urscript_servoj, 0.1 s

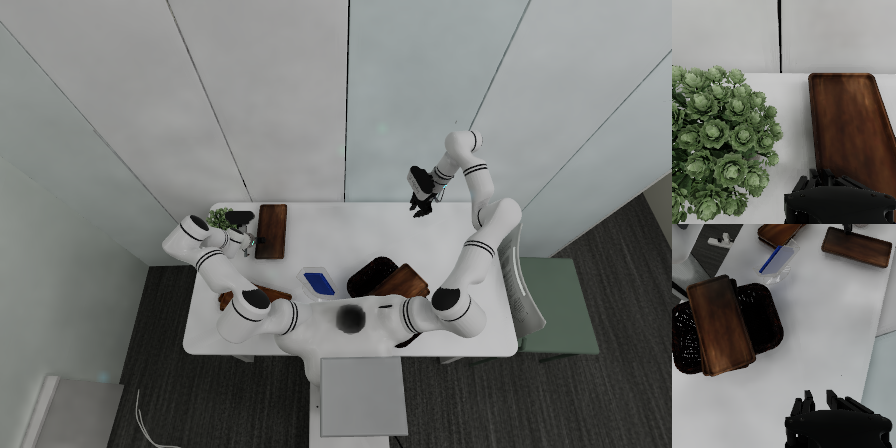R joints 68 71 -108 -46 -93 -107 87, 391 -234 279, -9 24 -97, 94 35 0, 17. L joints -58 -65 15 -80 -18 13 63, 402 352 46, 43 0 -90, 0 -100 0, 6. Camera -186 23 1305, 46 1 -89, -1 -100 -2
servoj([1.1920, 1.2366, -1.8815, -0.8037, -1.6281, -1.8607, 1.5215]) # right
rq_move(183) # right
servoj([-1.0088, -1.1430, 0.2639, -1.4005, -0.3093, 0.2256, 1.1004]) # left
rq_move(231) # left

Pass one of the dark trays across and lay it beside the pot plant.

rq_move(182) # right
servoj([-1.0312, -1.1503, 0.3007, -1.4004, -0.2252, 0.2191, 0.9889]) # left
rq_move(255) # left
